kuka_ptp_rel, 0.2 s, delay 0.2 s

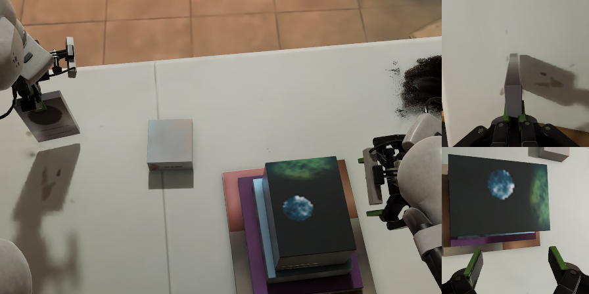R joints -26 -30 24 -153 48 127 -125, 426 -235 265, 23 40 -89, 97 2 26, 88. L joints 14 35 -11 -83 7 118 85, 706 370 177, -1 0 -100, -99 -14 1, 13. Camera 127 47 1104, 43 -4 -90, -9 -100 0

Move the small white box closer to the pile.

R: PTP_REL {A1 1.49, A2 3.61, A3 2.67, A4 2.84, A5 0.71, A6 1.95, A7 3.17}
R: GRIP(29.0)
L: PTP_REL {A1 -0.57, A2 -5.77, A3 -0.82, A4 -9.19, A5 -0.17, A6 3.70, A7 -0.95}
L: GRIP(0.0)
